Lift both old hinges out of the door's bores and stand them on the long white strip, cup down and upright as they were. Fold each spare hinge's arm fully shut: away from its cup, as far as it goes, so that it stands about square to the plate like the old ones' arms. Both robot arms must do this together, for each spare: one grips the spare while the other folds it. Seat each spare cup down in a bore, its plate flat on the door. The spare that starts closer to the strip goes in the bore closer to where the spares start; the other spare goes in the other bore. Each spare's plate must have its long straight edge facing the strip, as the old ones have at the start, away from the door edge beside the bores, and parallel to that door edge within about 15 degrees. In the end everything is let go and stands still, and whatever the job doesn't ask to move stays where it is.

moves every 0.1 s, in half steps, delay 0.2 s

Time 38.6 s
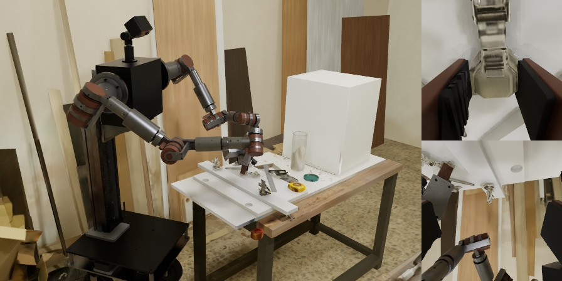C520 R526672660477564574406504467072e467639605 L543715713483598506465500406030e517660774

L502470499500500500505e516486503
L503470501
L499472498
L499484498
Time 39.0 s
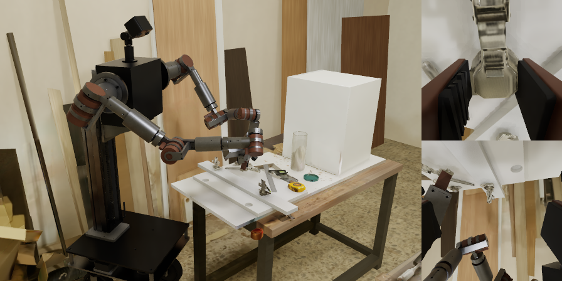C520 R526672660477564574406504467072e467639605 L543710713483598506465500406030e519658774

L501496497
hold
hold
hold
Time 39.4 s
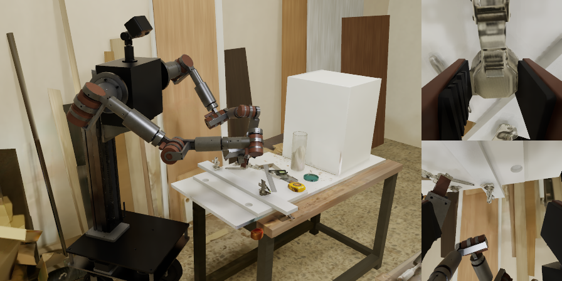C520 R526672660477564574406504467072e467639605 L544706713484598506465500406030e520657773

hold
L492490484497512497500e498498494
L470466441488540490500e492492473
L438438395480570480500e487484452
L410418371475590473500e481476437
L394412373477594472500e478472434
L399422396480580475500e479474442
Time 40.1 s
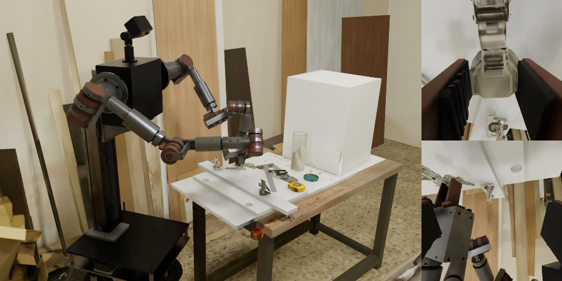C520 R526672660477564574406504467072e467639605 L535697699495600500433496426030e518654767

L430448436488552483500e484484463
L471480479495520493500e493494486
L495496498
hold
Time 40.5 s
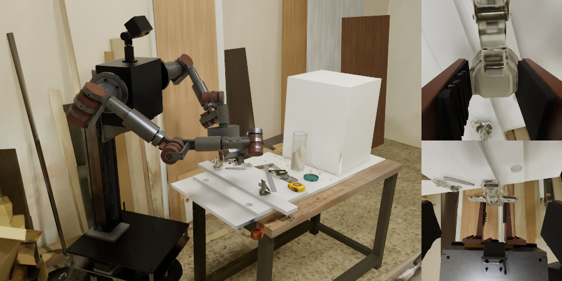C520 R526672660477564574406504467072e467639605 L517684681506599487406501466030e514650757

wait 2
R495508508500496500500
R489514517500494500500
R487518517500492500500
R490514512500494500500
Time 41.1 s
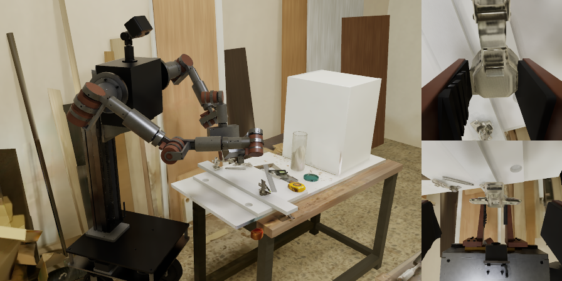C520 R525672660476564574406504467072e467639605 L517683680506599486406502467030e514650757

R493514515 Le512490504
R492516520 Le515488505
R492518520
R494516517
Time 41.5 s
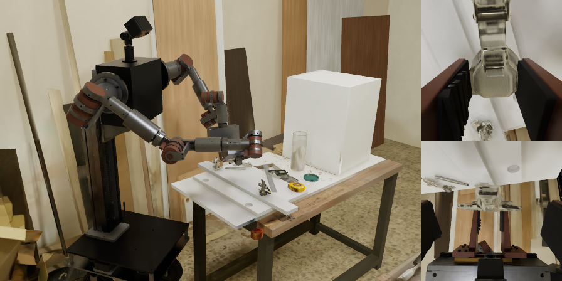C520 R523675663474563573407504463072e466640607 L517683680506599487406502467030e515650757

R493514515
R495510510500500500495
R498506505500500500495
R499502503500500500490
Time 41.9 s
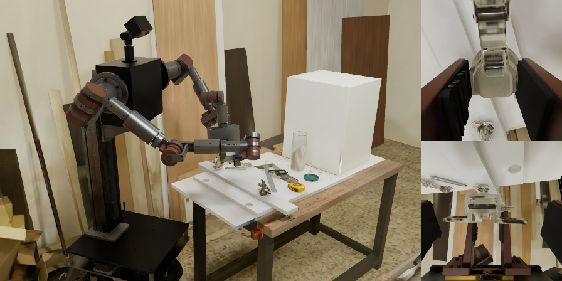C520 R522679667473563573407504463070e465642609 L517683680507599487406502467030e516649757

R500500500500500500490
R500500500500500500490
R500500500500500500490
R497496499510504509490 L499492496487504498500
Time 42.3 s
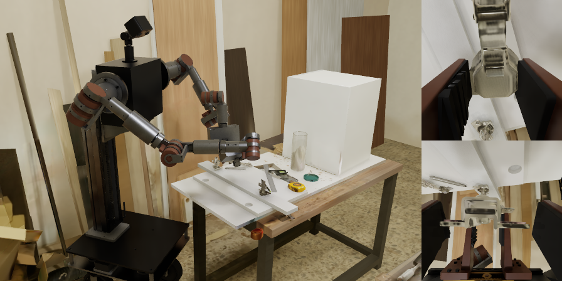C520 R521679668473563573407504463059e465643610 L517683680507599487406502467030e516649757

R492492496521510518490 L496482495474510499500
R492492495526514520495 L499480496470514498500
R492494495526514520495 L501482496470512498500
R492492495528514518495 L501482496470512498500
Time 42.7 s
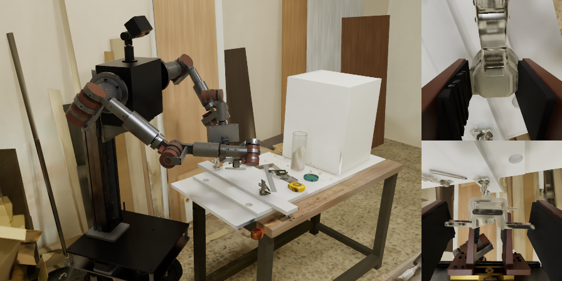C520 R521678667473554580406500467052e464644609 L517681680506596474404499471030e517653763

R492492495527516516505 L501484496470514500500
R492494495528516513500 L502484493470514498500
R492494495529516511500 L502482493470512498500
R495498498515510507500 L501492497483508500500
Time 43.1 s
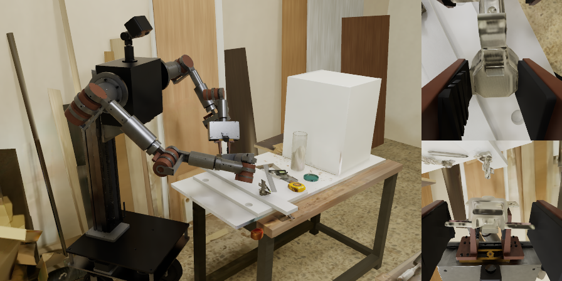C520 R519677666476536590403494476052e461650608 L517677678504589455402494479030e519658773

R493500498515510505500 L501494497485508499500
R492494496521512505500 L502486493478510497500e484528531
R493498498518510504500 L502490495482506498500e484524525
R495498498516510503500 L502492493485506499500
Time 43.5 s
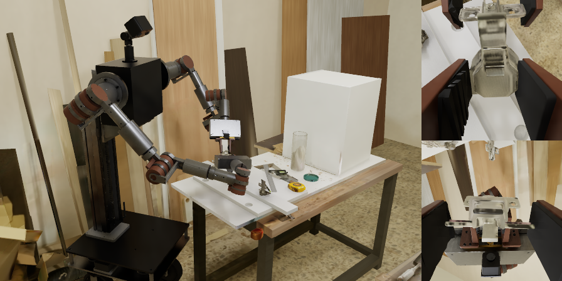C520 R518675665484517597401491486052e455658609 L517674676501578438401492488030e518664782

R497496497516510503500 L499490492483508500500
R495496498516510503500 L500492494483508500500
R495498498513508502500 L502494495487506498500
R496498499511506502500 L501494496489504498500
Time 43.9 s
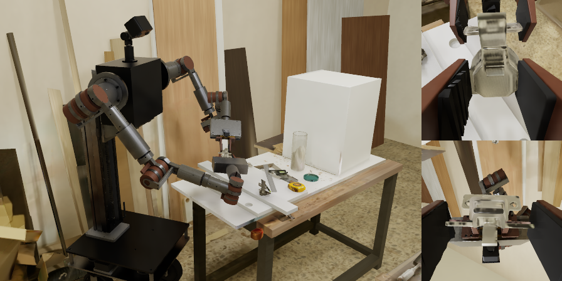C520 R518674664491505600401490492052e450663611 L517671675498570428401491495030e515668788

R497496499511506500500 L501494496489504500500
R497498499511508500500 L501496496489504500500
R497498497511506500500 L501496496491504499500
R496498499509506501500 L499496496491504499500
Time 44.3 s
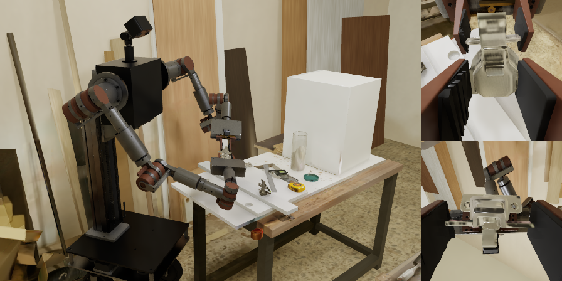C520 R517673664496497600401489496052e447666613 L517670674496564423400491498030e513670791

R497498499507506502500 L501494496491504499500
R497500499504502501500
R498500501506502498500 L501498497496502499500
R499498498506504500500 L499496496493504498500
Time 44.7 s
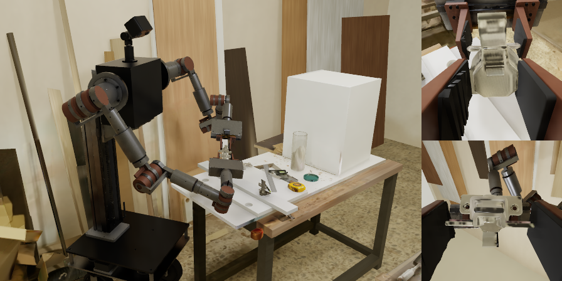C520 R516672664501490599401490500052e444669615 L517668672494558418400491502030e512672794

R497498499506504500500 L499498498494502500500e505498513
R498500501506504500500 L499498498496502499500e507496512
R498500501506504500500 L501498497496502499500
R497498499506504498500 L501496496493504498500
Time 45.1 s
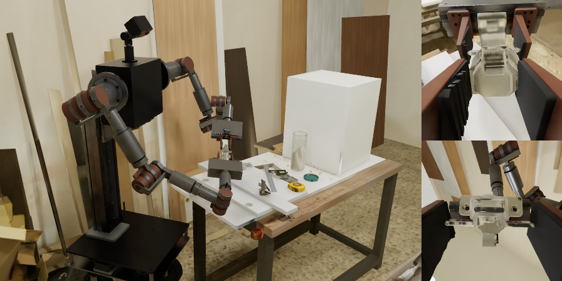C520 R516672663503485599401489502052e443670616 L517668672492554416400491504030e512672796

R499498498504504499500e489508493 L499496496493504498500
R499498498504502501500e489508493 L499498496496502499500
R496500499506502500500 L501496496494502500500
R497500499506504500500 L501496497494502500500
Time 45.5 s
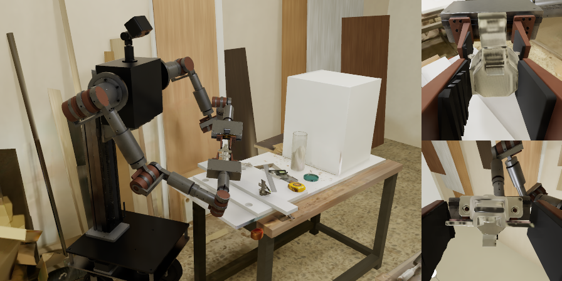C520 R516672663506482598400491504052e441671617 L517667671491550414400492506030e512672798

hold
hold
hold
hold
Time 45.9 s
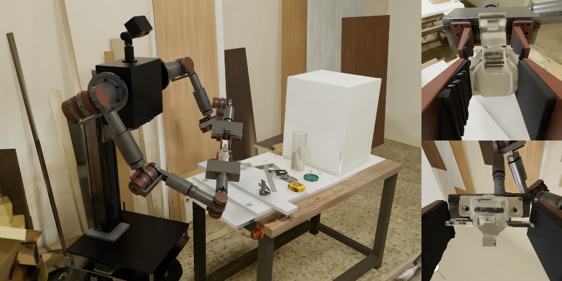C520 R515672663507478597401491505052e439672617 L517667671490548413401492507030e512673799

hold
L500500500499502498540
L500500500499502498540
L501496502500500500524
L499492504
L502484510
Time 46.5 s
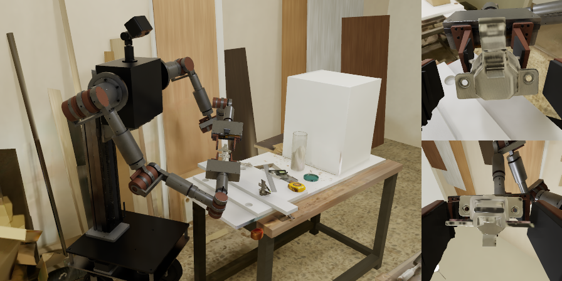C520 R515672663507478597401491505052e439672617 L517666670490547412401493508070e512673799

L501478515
L502476516
L502478516
L503478514
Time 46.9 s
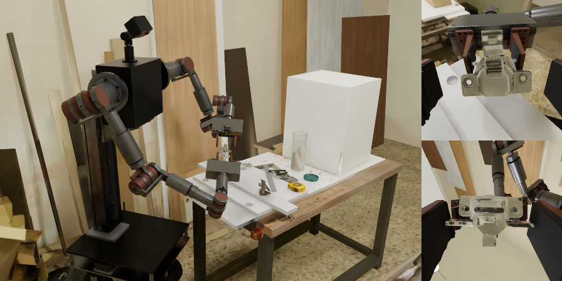C520 R515672663507478597401491505052e439672617 L517663673490547412401493508071e513672800

L501488508
L501496502e509494507
Le508494505
hold
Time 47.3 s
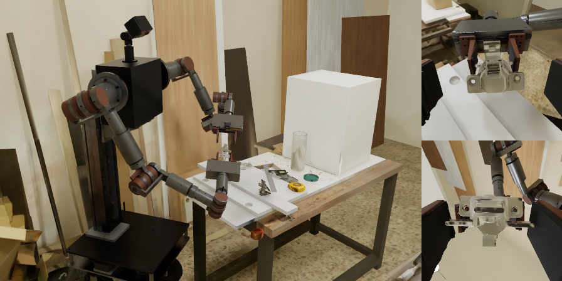C520 R515672663507478597401491505052e439672617 L518659675490547412401493508071e515671801

hold
hold
L502508506503498503500e499500503
L509530518513494508500e500500506
L518560538524486515500e503498514
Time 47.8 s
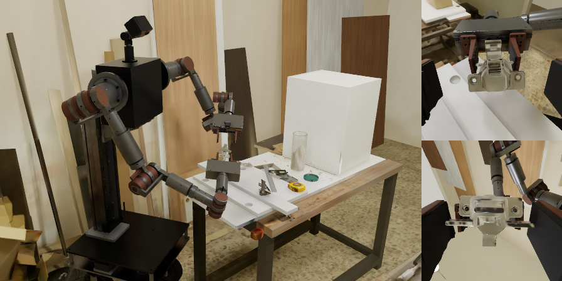C520 R515672663507478597401491505052e439672617 L518659675490548413401493508071e516670802

L526582559535480519500e506498521
L534600581545474524500e507496525
L539606601552466526500e508494529
L540606622556460524500e509494531
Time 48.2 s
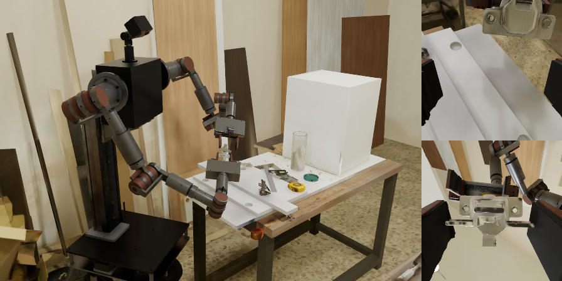C520 R515672663507478597401491505052e439672617 L522673685493564424402480493071e517670805

L539598637555454523500e509494535
L538586646556452520500e509492535
L534570647554452514500e509492531
L530552640550452509500e506492530
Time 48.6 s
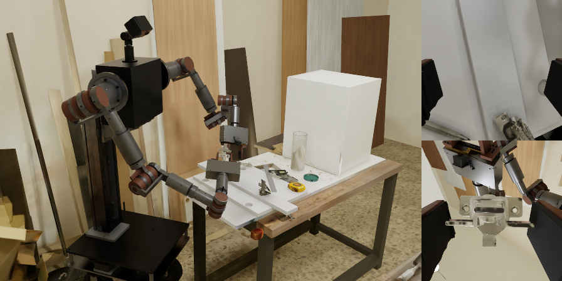C520 R515672663507478597401490505052e439672617 L530695712498589455416474453071e518668811

L524538630545458507500e505492526
L519522610536464504500e504494522
L513512583526472501500e504494518
L507506549515484501500e503496509
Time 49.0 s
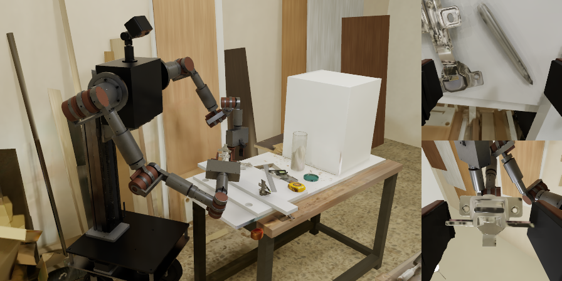C520 R515672663507478597401490505052e439672617 L536706738500599486436489424071e520667816

L504502516506496500500e503498501
hold
hold
hold
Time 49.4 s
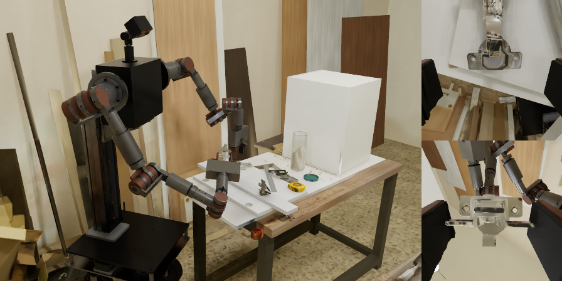C520 R515672663507478597401490505052e439672617 L538707750500600499447499415071e520666819

hold
R499500504497500499500e500500500
R495506517491496493500e502498499
R491514533482492485500e504496499
R487520545471488479500e505496496
R482526556462484471500e505494496
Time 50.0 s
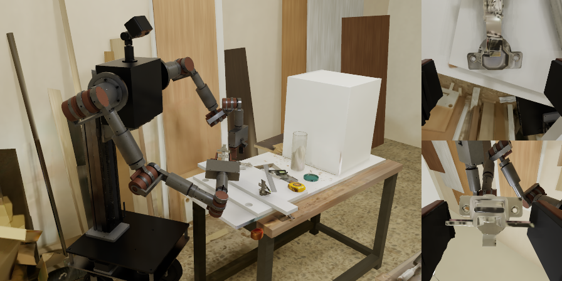C520 R514672665506481598400492504052e439672617 L538708750500600499447499415071e520666819

R477536559457480463500e507494495
R473544561452476456500e506494494
R470550558447472449500e507492491
R469556550447468443500e507492489
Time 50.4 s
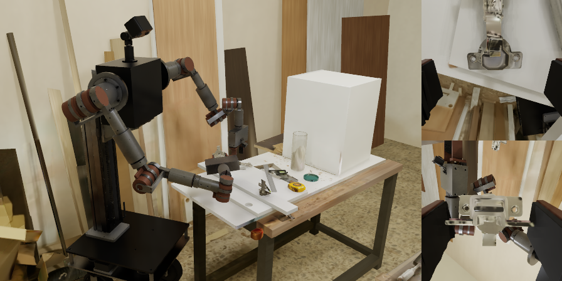C520 R510680678491512599402517489052e440671617 L538708750500600499447499415071e520666819

R470560541447462436500e508492487
R474558533448458432500e509490484
R479552525449456429500e508490482
R481548518451452429500e508490482
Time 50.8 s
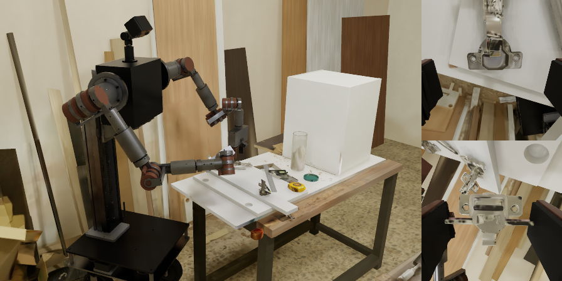C520 R504692688484555582425547454052e441670614 L538708750500600499447499415071e520666819

R484540514455448429500e508490480
R487530511458444430500e509490478
R487522511463444433500e509490478
R485512512466446436500e508490476
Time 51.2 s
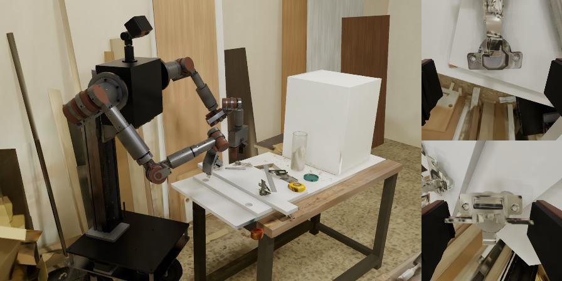C520 R500702692498585553477551417052e443668610 L538708750500600499447499415071e520666819

R481508513470446441500e509490478
R480502516475448448500e508490480
R479500514478456457500e508490482
R479496514483462464500e508490487
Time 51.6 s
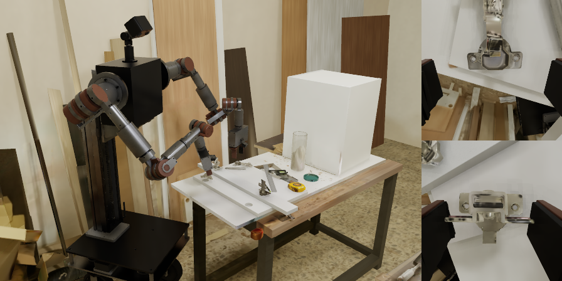C520 R497705695523591536533527410052e445666606 L538708750500600499447499415071e520666819

R481496511485468469500e506492487
R484496508490476478500e505494492
R489498506494486489500e502496495
R496500501499496496500e502498499
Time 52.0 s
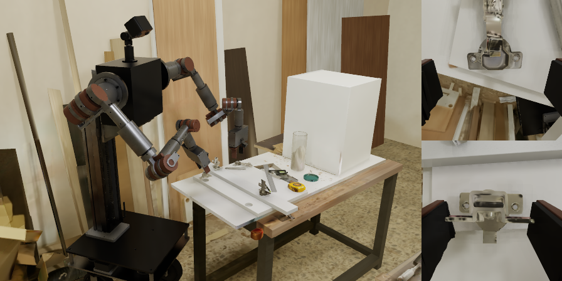C520 R492704697537587532560505420052e446664603 L538708750500600499447499415071e520666819

hold
hold
hold
hold
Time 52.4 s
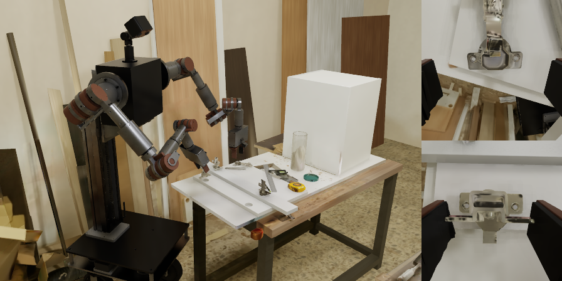C520 R492704698538586533563501423052e446664602 L538708750500600499447499415071e520666819

R500504500499500498507
R501508497
R499508498
R499508498502500499500
R499508498
R501508497
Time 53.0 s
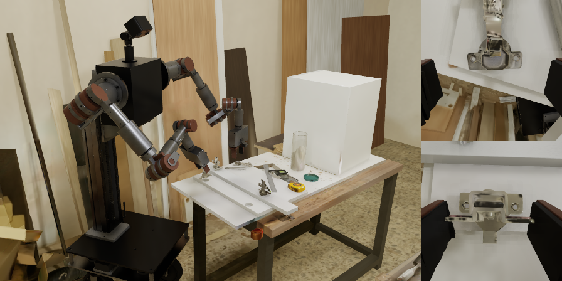C520 R492705698540586533563500423052e446664601 L538708750500600499447499415071e520666819

R500506500
R500504500
R500504500
R499504498
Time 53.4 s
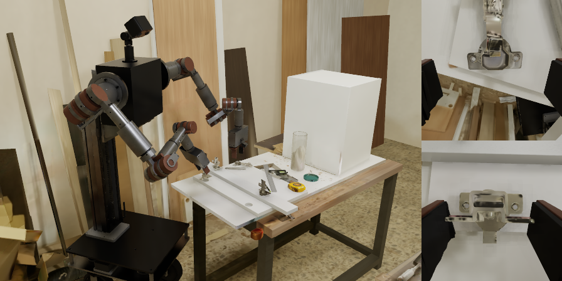C520 R492706697540585533563501423052e445665600 L538708750500600499447499415071e520666819

R500506500
R500506500
R500506500
hold
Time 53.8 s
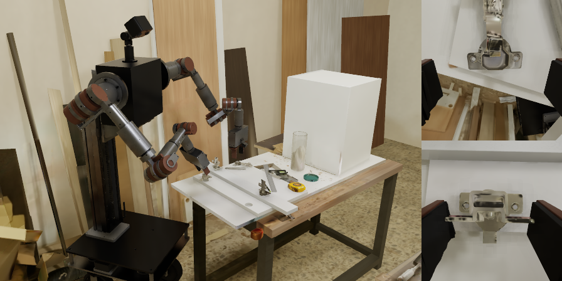C520 R492707697540585533563501422052e445665600 L538708750500600499447499415071e520666819

R500504500
R500506500
R500506500
R500504500
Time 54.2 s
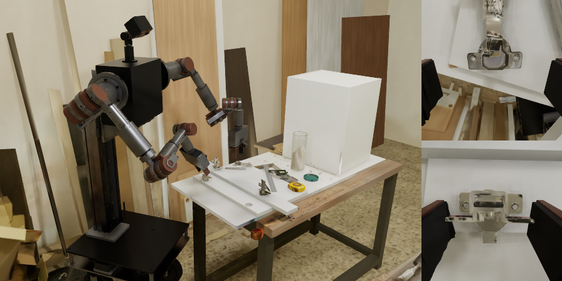C520 R492708697540585533563501422052e444665600 L538708750500600499447499415071e520666819

hold
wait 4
R500504500
R500506500
R500506500
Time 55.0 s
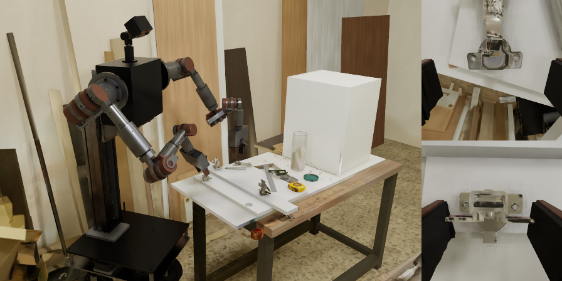C520 R492709697540585533563501422052e444665600 L538708750500600499447499415071e520666819

R500506500
R499508498
R498510501
R500510500
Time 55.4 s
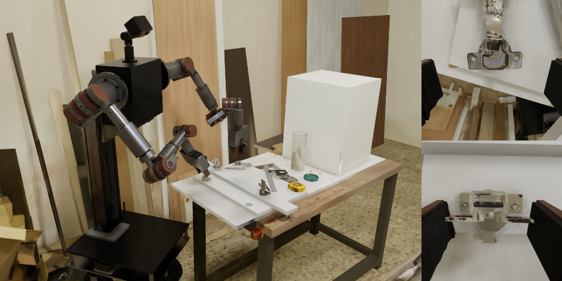C520 R492710698540585533563501422052e444666600 L538708750500600499447499415071e520666819

R500510500
R500508500
R500508500
R500506500
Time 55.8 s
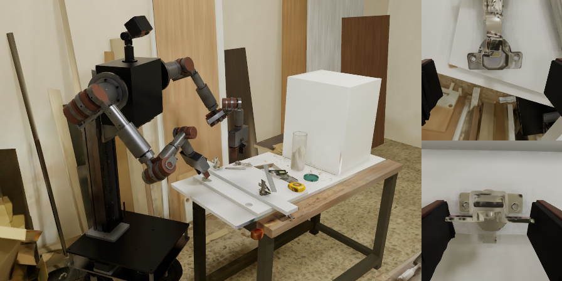C520 R492712697540585533563501422052e443666600 L538708750500600499447499415071e520666819

R500504500
hold
hold
R497502499500500500520
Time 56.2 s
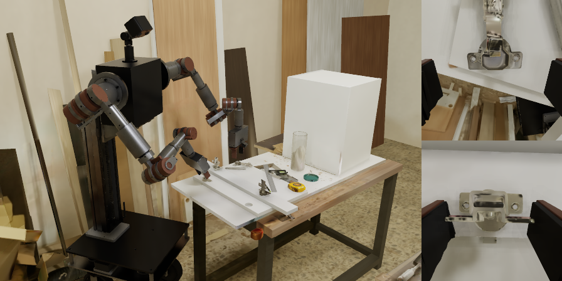C520 R493713698540585534564501423052e443667600 L538708750500600499447499415071e520666819

R497500499500500500520
R500498500500500500506
R502496499
R500486500
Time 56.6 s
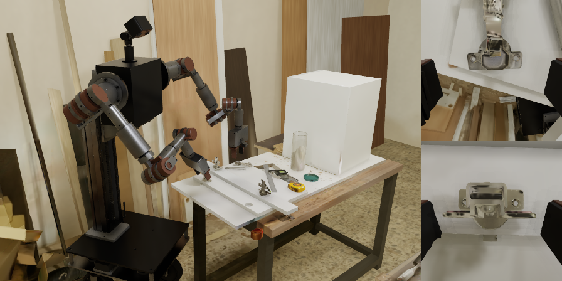C520 R492713698540585534564501423072e442667600 L538708750500600499447499415071e520666819

R501474502
R503470503
R503470501
R501480502
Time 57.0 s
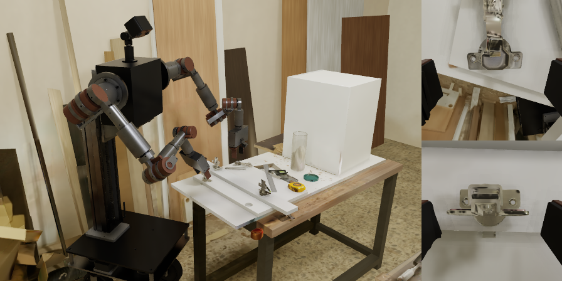C520 R492711697540586533564500423072e443666600 L538708750500600499447499415071e520666819

R501480502
R501474502
R503470501
R503470501
